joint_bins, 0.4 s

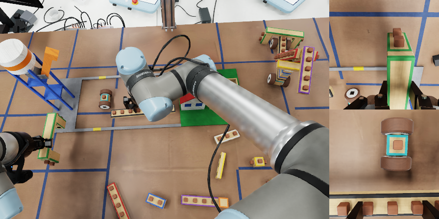R joints 120 -55 83 -120 -90 26, 530 90 75, 0 0 -100, 7 -100 0, 77. L joints -58 -63 -143 -46 81 209, 380 406 172, 34 4 -94, -3 100 3, 31. Camera 192 -19 828, 41 5 -91, 0 -100 -5

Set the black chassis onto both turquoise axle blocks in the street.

130 138 109 138 128 131 108 128 128 128 128 128 128 1
